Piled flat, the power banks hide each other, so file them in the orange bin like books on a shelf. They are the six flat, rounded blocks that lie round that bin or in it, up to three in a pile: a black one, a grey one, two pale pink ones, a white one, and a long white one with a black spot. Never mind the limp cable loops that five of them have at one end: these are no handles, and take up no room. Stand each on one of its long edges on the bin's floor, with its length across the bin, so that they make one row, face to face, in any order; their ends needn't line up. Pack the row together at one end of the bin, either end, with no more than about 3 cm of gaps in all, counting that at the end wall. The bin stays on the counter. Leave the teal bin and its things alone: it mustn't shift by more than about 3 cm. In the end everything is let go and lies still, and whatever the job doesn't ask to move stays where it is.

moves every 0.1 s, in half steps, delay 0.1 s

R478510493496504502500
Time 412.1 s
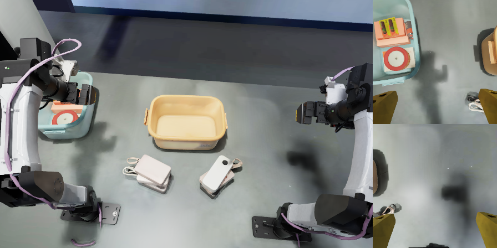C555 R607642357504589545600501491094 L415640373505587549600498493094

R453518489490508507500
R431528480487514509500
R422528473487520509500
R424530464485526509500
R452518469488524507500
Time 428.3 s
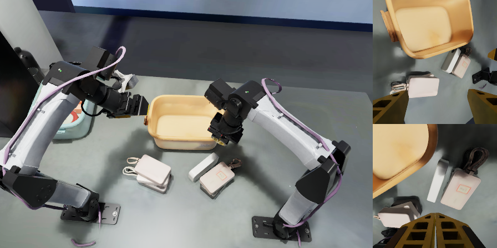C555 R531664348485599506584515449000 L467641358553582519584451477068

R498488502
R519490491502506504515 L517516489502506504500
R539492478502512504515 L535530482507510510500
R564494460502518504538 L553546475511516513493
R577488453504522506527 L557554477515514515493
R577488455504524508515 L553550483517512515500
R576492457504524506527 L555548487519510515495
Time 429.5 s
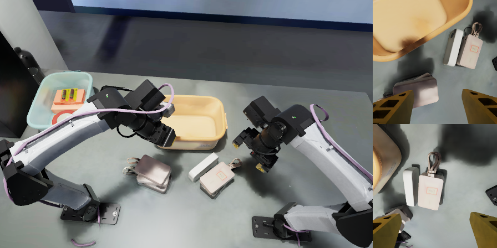C555 R555665334483598512570520431087 L488658345542589516580471448054

R550500461498514502500 L559560488515512517495
R526500472496506502500 L559560486515514517495
R509502483 L557558487515512517500
R505504490 L557560485515514517495
R503500490 L559558484515514517495
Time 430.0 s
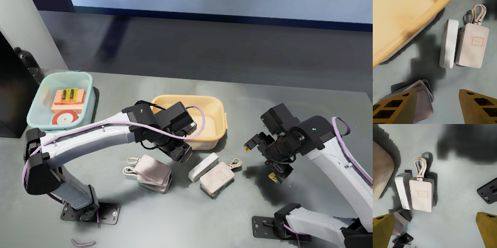C555 R563665329483598514564522426094 L501669339534593516574485435047

R504500492 L559552486515516515500
R504500492 L556554495515514511500
R504500492 L550550503512510507500
R504500492 L543546507512508505500
R504500492 L531534510510504503500
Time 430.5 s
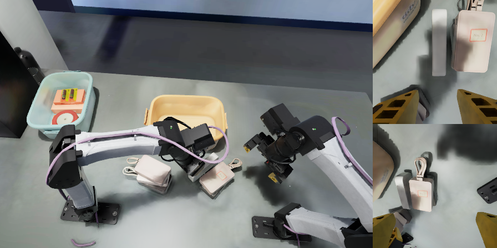C555 R563665329482598513563522426094 L511682334525595518567496426044

R504500492 L525530511508502500500
R504500494 L517526513506500498500
R504500494 L513528513
R504498496 L507534512
R502498496 L503538510
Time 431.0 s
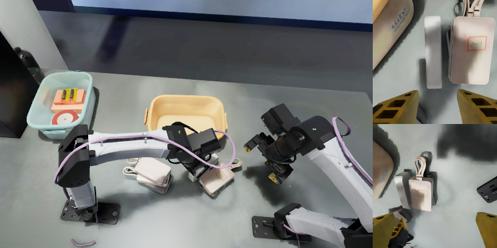C555 R563665329482598513563521425094 L516686335527594519566497425044

R502498496 L500538508
R502498496 L498536508
R502498496 L498536508
R502498496 L496532506
R502498496 L496528506
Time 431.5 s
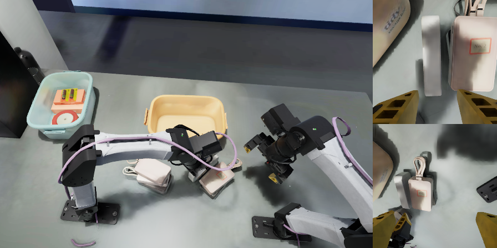C555 R563665329482598512563521425094 L517690336527594519565497424044

L492522504
L492520504
L490520505
L490520505502500506500
L490520503502500506500
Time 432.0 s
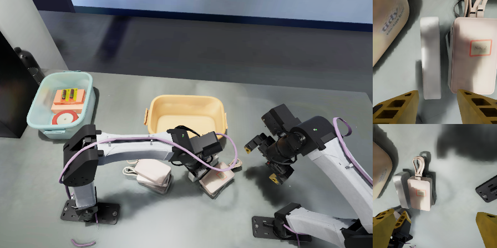C555 R563665328482598512563521426094 L518691336528594520565497424044

L488520503502500506500
L488520503502498506500
L488520505502498506500
L490518505502498506500
L490518505502498506500
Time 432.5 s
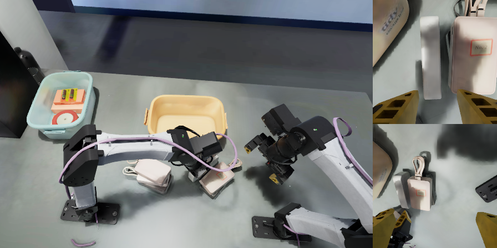C555 R563665328482598512564521426094 L518691336527594520565497424044

L490518505
L490518505
L490518505
L490516503
L494510502
L496504502
hold
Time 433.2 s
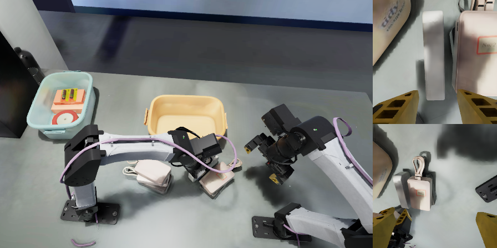C555 R563665328482598512564521426094 L516693336525595521565499424044

hold
L500508504
L502514508
L505524512
L505532518
L507534520
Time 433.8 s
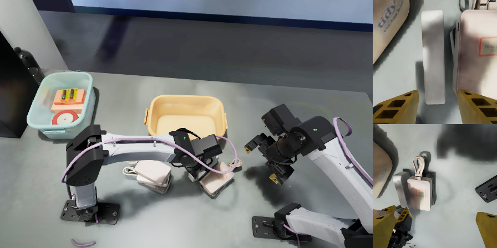C555 R563665328482598512564521426094 L517695337525595521565500424044

L507532520
L509518513
L507514512
L505512512
L503514510
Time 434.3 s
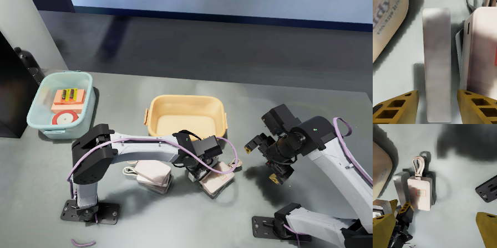C555 R563665328482598512564521426094 L518700339524595521565500424044

L501518510
L499520510
L498520508
L498518502
L498514498
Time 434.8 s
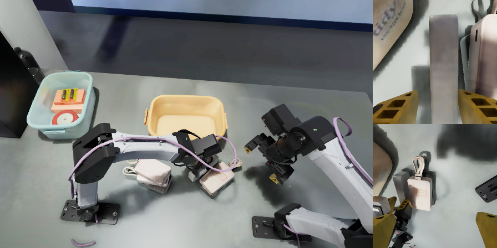C555 R563665328482598512564521426094 L518702341526594523566500425044

L498514494496500500460
L500514494496500500460
L498512494498500502472
L500512492498500502472
L500512492498500502472
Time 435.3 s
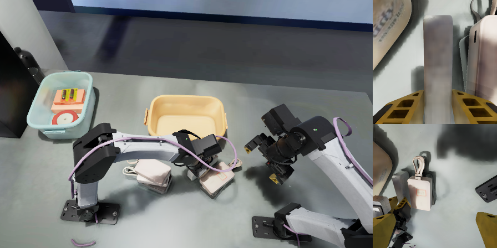C555 R563665328482598512564521426094 L519702341526594522566499425029

L498512496
L496512496
L496514496
L498512496
L496512496
L496512496
L496512496
L496512498
L496512496
L498504498
L498496498
L498480498
L498464498
L500448500
L502434502500500498490
L510440503502500494490
L518446505503500488490
L522450507503500486490
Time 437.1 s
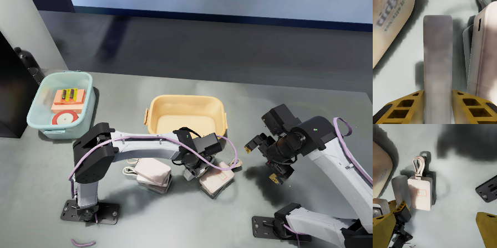C555 R563665328482598512564521426094 L516700340520596520566502425029

L525450509505500484490
L527448508505500484490
L527448508505500484490
L527448508505500484490
L527448508505500484490
L529448508505500484490
L529448508505500484490
L529448510505500482490
L531448510505500482490
L531448510505500482490
L531448508505500482490
L531448508505500482490
L531448508505500482490
L531448508505500482490
L531448508505500482490
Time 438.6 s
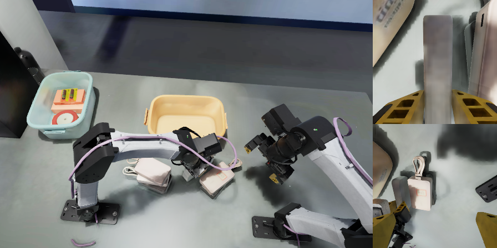C555 R563665328482598512564521426094 L515700340519596520566503425029

L529450508505500484490
L520460507503500486490
L512472503503500490490
L506480502502500494490
L506484500502500494490
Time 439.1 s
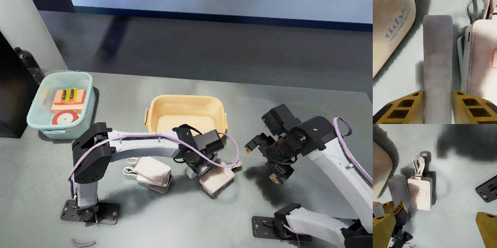C555 R563665328482598512564521426094 L518696341523595521566501425029

L504482502502500494490
L504482502502500494490
L502462496502500494490
L499440490502500494490
L497412486502500494490
L495394482502500494490
L491400481
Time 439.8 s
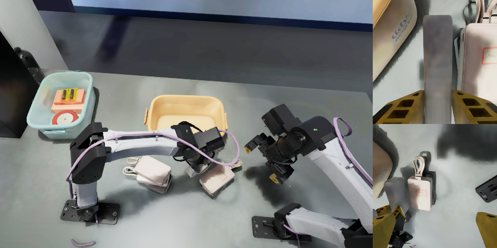C555 R563665328482598512564521426094 L518690340524595521565500424029

L483406479
L475412477
L473420478
L473414482
L473410484500494502490
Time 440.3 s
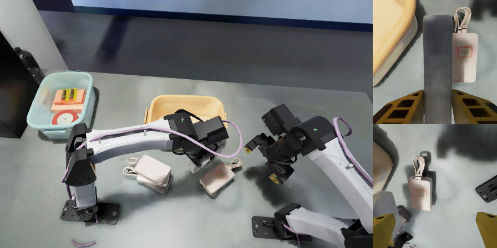C555 R563665328482598512564521426094 L518672337527594521564499423029

L473416488500492502490
L483426513500482500490
L490444539498472500490
L497464550496468502490
L502486572496462500490
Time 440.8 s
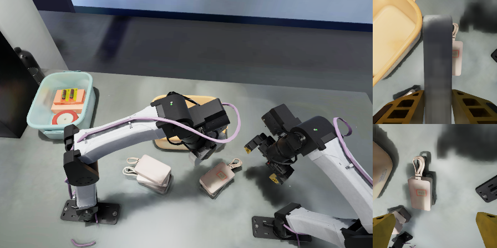C555 R563665328482598512564521426094 L518652336532592523568494427029

L503500584496456496490
L502506564496466498490
L510506570498464492490
L517502575499462486490
L523504589501456478490
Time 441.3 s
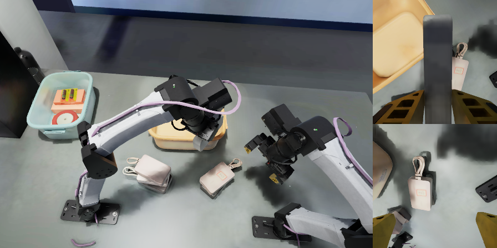C555 R563665328482598512564521426094 L520649349531591527582489443029

L528508601500452474490
R478508505494502496500 L534510604502452470490
R459516510488504495500 L540512604506454466490
R435528518479506491500 L542520600504456468490
R427534522477510489500 L542528596502458472490
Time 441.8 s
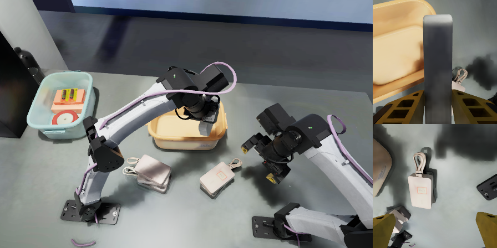C555 R559666329483598508565517426094 L522651365535587534591477467029

R425536525477514489500 L538532592501462476490
R435540524484514493500 L535554584499464482490
R445548523488512495500 L533562578499468484490
R453552519490510495500 L528560570499470486490
R465540514494508496500 L523550555499478490490
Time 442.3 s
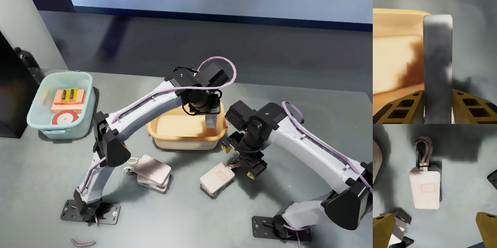C555 R547674333490599496563503422094 L527659378535585538594467487029

R475540512496506498500 L516554541498484498490
R483536509 L512552527498490504490
R488540507 L509552521496492506490
R490544503496504496500 L507548520496492506490
R492542500496502496500 L505540520498492506490
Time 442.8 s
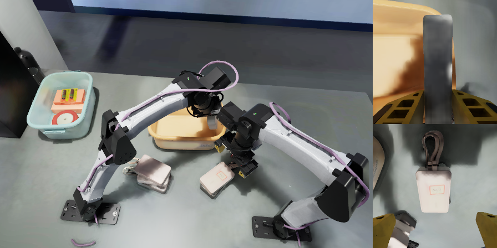C555 R543679336489599496561503421094 L528668381532587537595468494029

R492536500496502496500 L501528518500494504490
R494534500496502496500 L501520516500494502490
R496534498494502496500 L501520516500494504490
R498534496494502496500 L501526516500494504490
R498534496494502496500 L499530516500494506490
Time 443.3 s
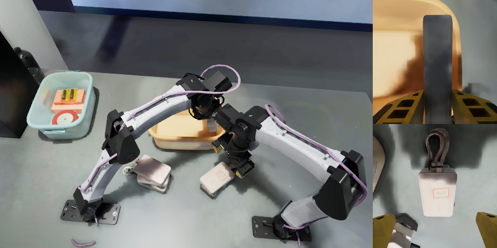C555 R541682337489599496561504421094 L529672382529589535596471496029

R498528496494502494500 L499524514500494504490
R500526494494502494500 L497520514500496504490
R502522494494502494500 L497518514
R502520492496502496500 L499516514
R504520492496502496500 L499514516
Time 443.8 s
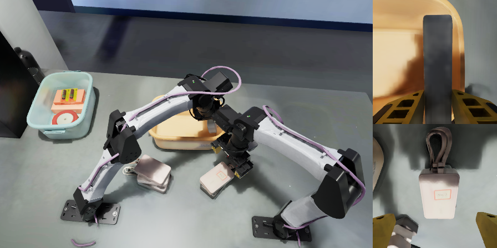C555 R541683337489599496561504421094 L529674382528590534596472496029

R504520492496502494500 L499514516
R504518492494500494500 L499512516
R504516492494500494500 L499510516
R504516492496500494500 L499510516
R504516492496502494500 L499510516
R504516492494502494500 L499510516
R504516492494502494500 L499512516
R504516492496502494500 L499510514
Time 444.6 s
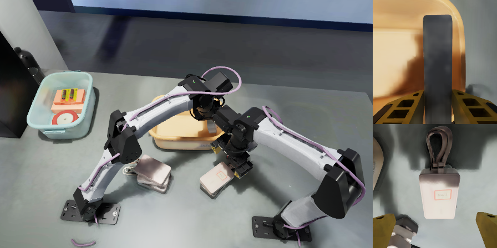C555 R540684337489599496561504421094 L529674382527590534596473496029

R504516492496502494500 L499508512
R504516492496500494500 L499506512
R504516492494500494500 L499508512
R506516494494500494500 L501506512
R506516494496502494500 L501506512
R504516492496502494500 L499506512
R506516494496502494500 L499508512
R506516494496500494500 L499508512
R506516494496500494500 L499508512
R506516494496500494500 L499508512
R506516494494502494500 L499506512
R506516492494502494500 L499506512
R506530492494500494500 L499522512500496504490
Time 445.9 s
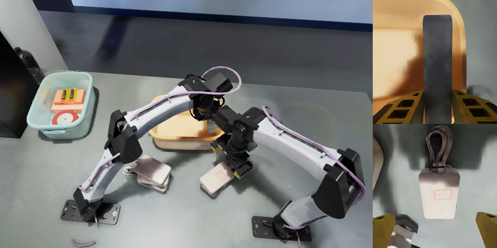C555 R540684337489599496561504421094 L529675382527590534596473497029

R506542492494500494500 L497536514498494506490
R505564490494500494500 L497560518497492510490
R504578492494500494500 L495580520495492512490
R498582494494500496500 L495594518497492510490
R494578496 L495600514498494506490
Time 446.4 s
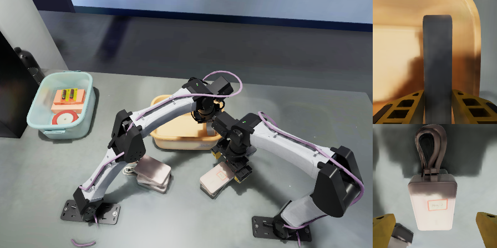C555 R542692336492599493561499421094 L529683384522592532597477499029

R490570499 L496594508
R488564499 L503572510
R488554499 L517538513506496494490
R490546499 L527520514508498492490
R494532498 L523516511506498496490
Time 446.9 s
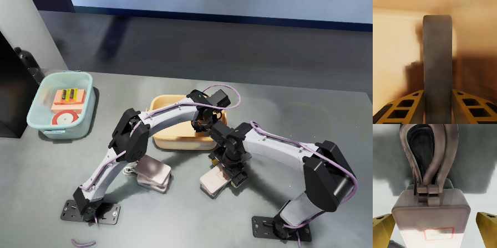C555 R541703335492599492561499421094 L528698384519594530598480501029

R498522496 L512522505
R500516494498502498460 L506524502
R504514492496502496460 L504522502
R503514490496502496460 L504526500
R504514492496502496460 L502534500
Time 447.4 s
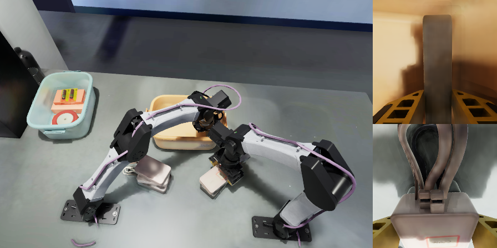C555 R540705336491599493561500421072 L530700385521593531598478501029

R504514492496502496460 L498530498500498502514
R504514492496502496460 L496522496500498502508
R504514492 L496516492498498504506
R504514492 L491514487496500506500
R504514492 L489508485494500506500
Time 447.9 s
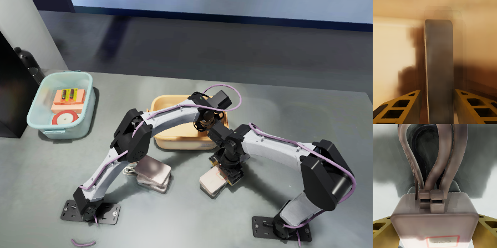C555 R540705336491599493561500421072 L532700387523591534597476501037

R504514492 L487500483494500506500
R504512492 L485490481494500506500
R504510492 L485480479494500506500
R504510494498502498490 L480464473492500506500
R504508494 L478452469492502506500
R502508494 L465438458488508499500
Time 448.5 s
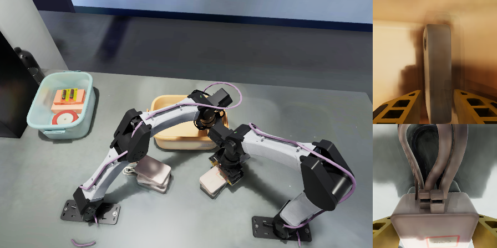C555 R540705336491599493561500421072 L532696387523591534597475501036

R502506494 L457428446484514493500
R502506494 L456440442481516491500
R502504494 L452450439479522487505
R502504496 L448466437475528483505
R502504496500500498490 L457492444475524489500
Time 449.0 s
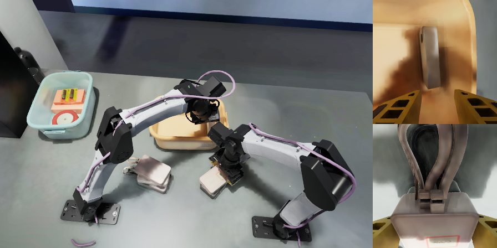C555 R540705336491599493561500421072 L527679381535589530594465496039

R502502496 L465480444477528483500
R502502496 L468470440479532477500
R502502496 L471484444481528483500
R502500496 L468470442481528479506
R502498498500500500490 L468462440482530473506
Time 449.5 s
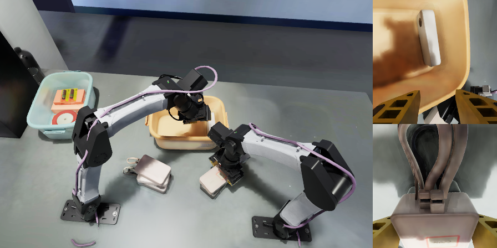C555 R540705336491599493561500421072 L519670375549585518587453488042

L473480444481526479500
L468472440482528475500
R500496498 L470464436482532471500
R500496498 L472482442483528479500
R500494498502500500490 L470470440484528475507
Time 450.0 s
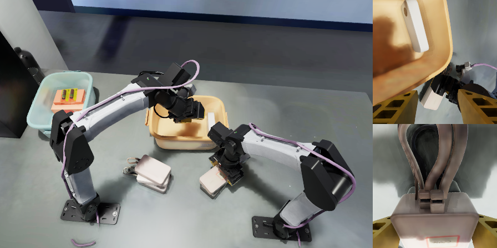C555 R540705336491599493561500421072 L513661368564577508576438481046

R500494498 L468464434482530471506
R500494500 L472480440483526477500
R500492500 L472472442484526475500
R502492502 L476474439484526475500
R502492502 L474478441484526475500
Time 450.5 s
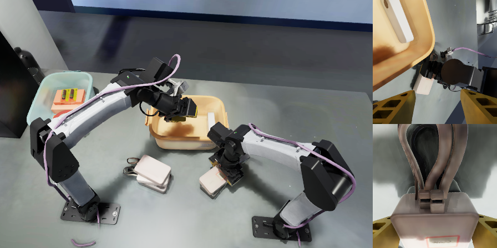C555 R540705336491599493561500421072 L508651362576565498563426476052

R502490502 L481488451485522481500
R502490502 L485490455487520483506
R502490502504500502490 L487496457487518485506
R500490502 L486498459487518485500
R500490502 L486496463487516487500
